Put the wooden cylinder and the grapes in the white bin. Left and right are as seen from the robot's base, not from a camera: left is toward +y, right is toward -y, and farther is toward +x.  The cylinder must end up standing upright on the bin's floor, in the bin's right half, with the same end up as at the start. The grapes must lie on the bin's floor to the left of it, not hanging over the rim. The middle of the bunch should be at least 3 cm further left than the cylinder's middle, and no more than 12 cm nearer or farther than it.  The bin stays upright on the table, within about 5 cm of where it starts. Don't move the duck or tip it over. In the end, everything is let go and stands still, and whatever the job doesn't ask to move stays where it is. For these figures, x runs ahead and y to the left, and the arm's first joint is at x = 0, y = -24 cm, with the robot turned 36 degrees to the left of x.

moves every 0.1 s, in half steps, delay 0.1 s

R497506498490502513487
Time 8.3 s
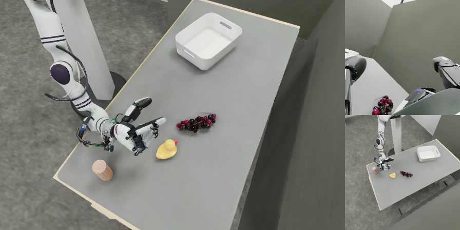C560 R487647340581470551539463416094e405646379

R494512495483504527486
R487512490482502531491
R488512493483500530500
R487516490480502530500
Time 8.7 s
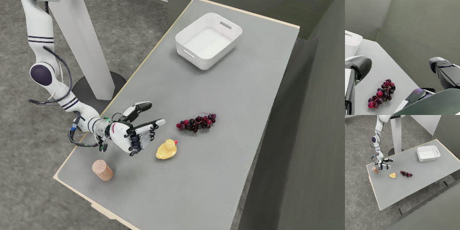C560 R486650338586493550544461419083e392642374

R484518488480504530500
R481518486482504531500
R480518487482502531500
R476518485482502531500
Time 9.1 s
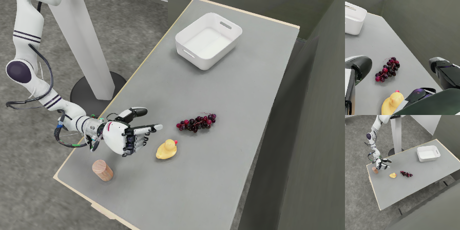C560 R483655336586520547551460424082e381632368

R476520482481502533500
R473520480481502533500
R470520480480504530500
R467520478480504530500
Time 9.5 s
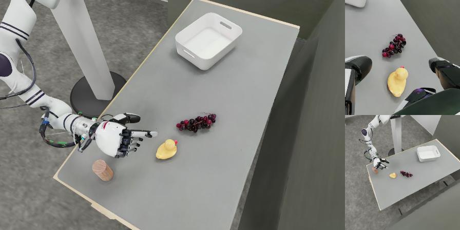C560 R477659331579547539558461429082e374620363

R465520477482502531500
R463518475481502533500
R462520474481504533500
R459516472482504531500
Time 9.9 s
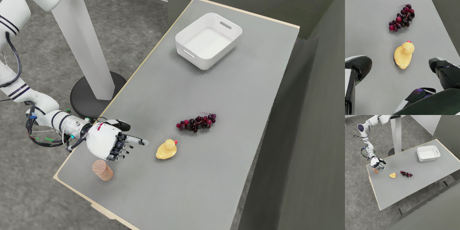C560 R469664326567569528565465432082e371608361

R457516471480504530500
R454514468480504530500
R449512467482504531500
R445510464481504533500
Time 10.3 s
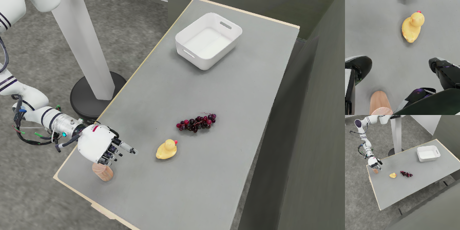C560 R460667319550586514570470435082e367599361

R445508464479504532500
R448506466481504528500
R457502473486504522500
R467502478490504517500
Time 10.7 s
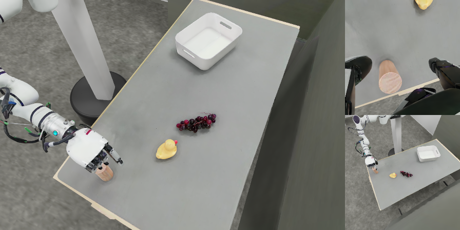C560 R449669312530595500574477437082e363593364

R481502488494502511500
R483500490496502509500
R481500488494502508500
R481500488494502508500
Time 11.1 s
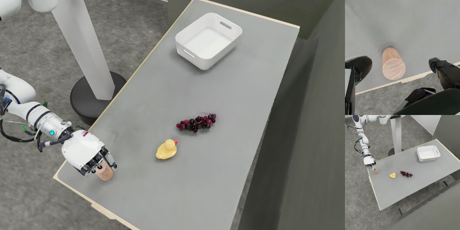C560 R445669309522597494575480437082e362592365

R483500492497500508500
R488498493497500508500
R487500490494502508500
R488500493496502505500
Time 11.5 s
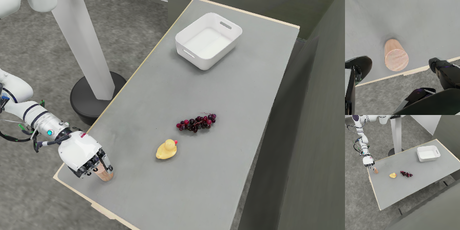C560 R442669307516598491576482438082e361591366

R489500494498502503500
R492500494
R498498499
hold
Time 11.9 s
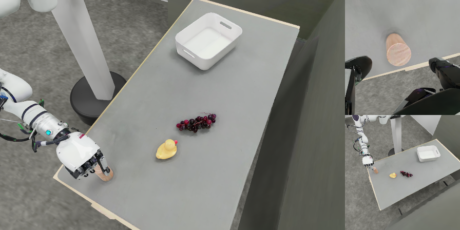C560 R440670306513598489576483437082e360591366

hold
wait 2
R500520500
R502542501
R502554504
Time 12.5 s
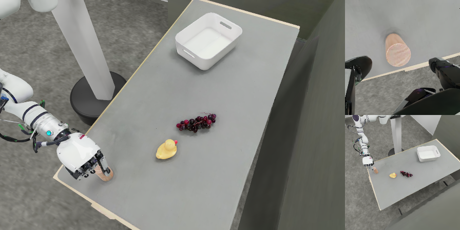C560 R440672305513598488576482437082e360593366

R503554502
R503544500
R502534501
R504518501
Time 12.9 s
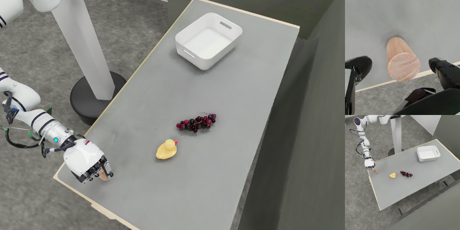C560 R440682306513598489576483437082e363599364

R503512500
R504504498500498500460
R503502500500498500460
R503498500499498502460
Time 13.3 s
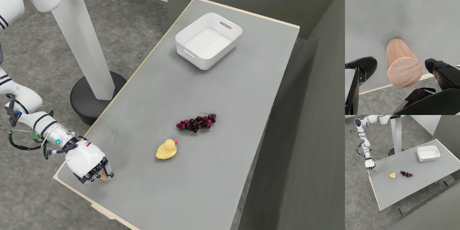C560 R440684306514598489576483437062e364600364

R500500500500500500475
R502500501500500500486
R502500501500500500486
R500500500500500500486
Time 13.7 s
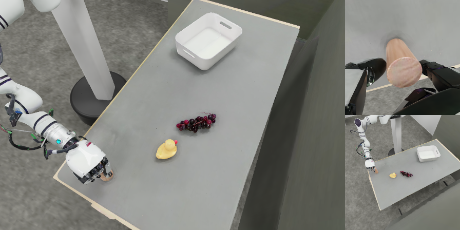C560 R440684306513598489576483437045e364600364

R502484504
R502466507
R509452514
R512448521
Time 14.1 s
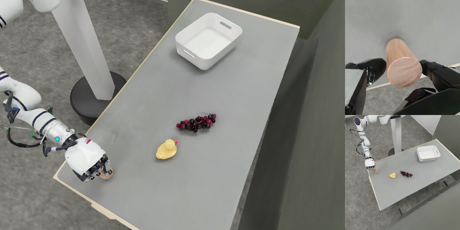C560 R441680307513599489576483438045e362599365

R511468516
R504488505
hold
hold
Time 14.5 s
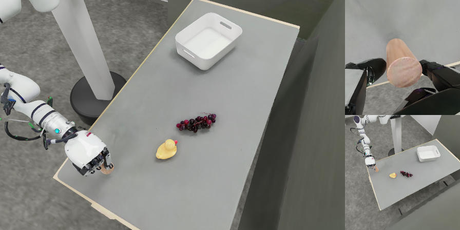C560 R442675309513599489576483438045e359597367

hold
R506470499500498500490
R512442501500496500490
R530438507497494500490
R542450517497492500490
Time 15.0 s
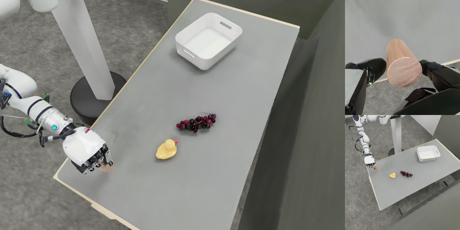C560 R444668310513599490577483439045e358595367

R557466525501492498490
R566476522500494497490
R574482525501494498490e519622504
R574484525504496498490
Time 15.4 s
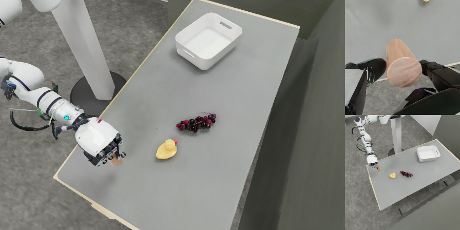C560 R455661314514599489580483443045e359603368

R568486518500496500490
R569488521497494500490
R569488524497494500490
R568490526
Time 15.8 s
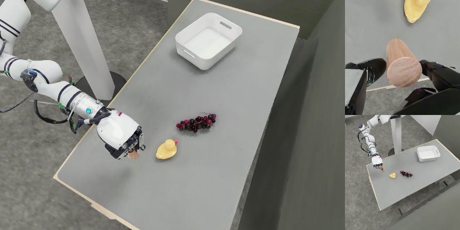C560 R469659318514599491582483445045e368617366

R569490528497496500490
R567490530497494500490
R566492532497494500490
R565492530
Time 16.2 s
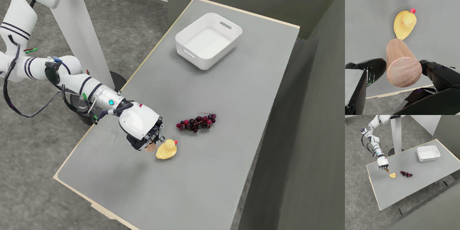C560 R483658324515599491583483447045e379620362

R562492534499496502490
R561492535
R557492537
R555494541497498500490
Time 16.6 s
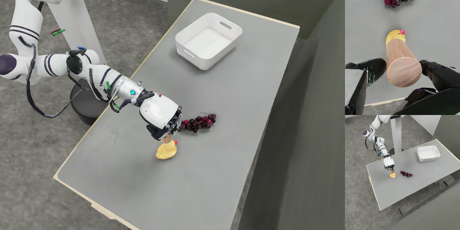C560 R495656331515599492584483448045e390622360

R555494546
R555496551500496500490e558518508
R553494552e558518513
R549494551
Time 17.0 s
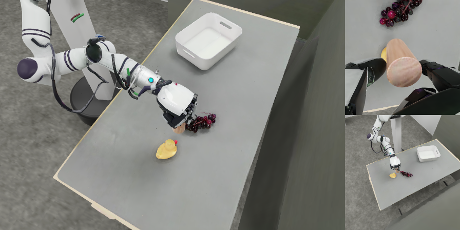C560 R506655341515598491585483450045e402626361

R548496556500498500490
R547496557
R544496558500498500490
R542494558
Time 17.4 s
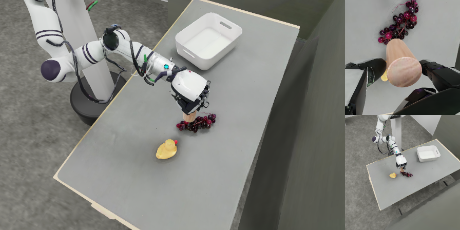C560 R516655352515599491585483451045e414631367

R538494560500498500490
R535494563
R532494564500496500490
R531494565
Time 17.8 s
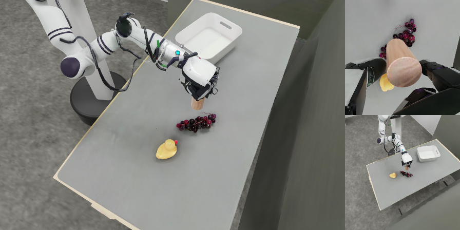C560 R523654364515599491586483452045e425634374

R526494566
R523496569
R520494570500498500490
R518494570e532500534
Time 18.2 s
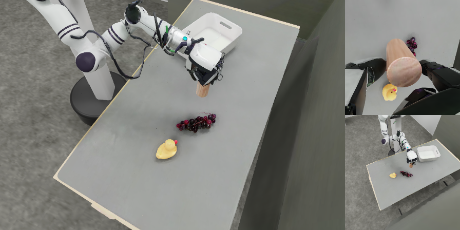C560 R528653378515599492587483453045e433636382

R513494570500496500490
R509494569
R508492570
R505490574500498497490
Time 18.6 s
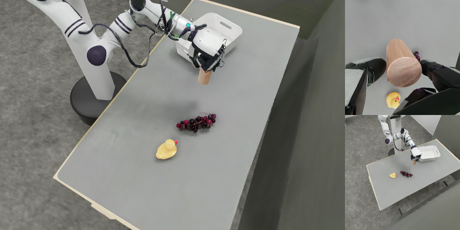C560 R531652392515599492587483454045e439636389

R502492571
R499492572500496500490
R498490573
R495492571498496499490
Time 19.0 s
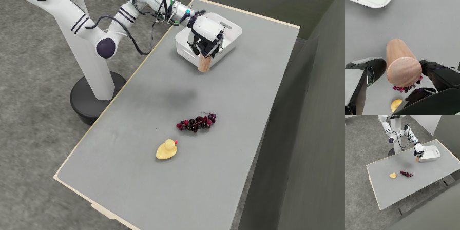C560 R531651407515599493588483456045e444637399

R492492571
R489490572500496500490
R488490570
R486490569500496500490
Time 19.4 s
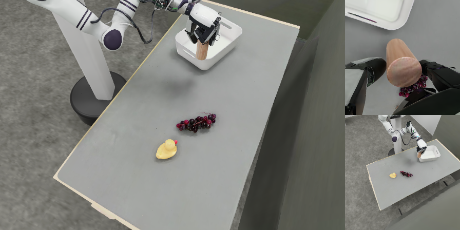C560 R529650422516599493589483458045e447637408

R483492570498494499490
R482492568
R478500566500494500490
R477504568500494500490
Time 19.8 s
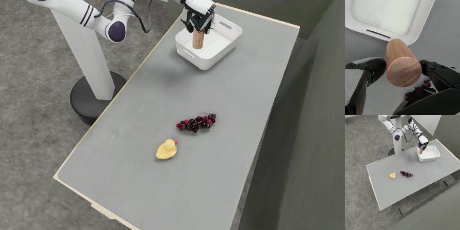C560 R525648436516598493590482461045e448636417

R478516563500494500490
R481526563499492502490
R492542554499494502490
R505548551498494499490
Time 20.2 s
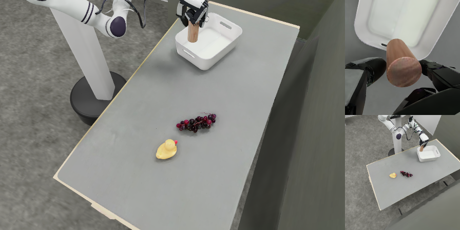C560 R521652448516599495592483465045e446638424

R508558536
R509564529
R507568518
R504566511
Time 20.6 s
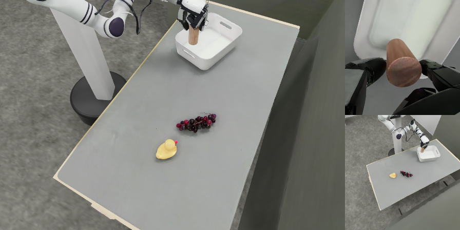C560 R523664456517598495593483466045e443641427

R500542503
R501534498
R502534497
R499536494
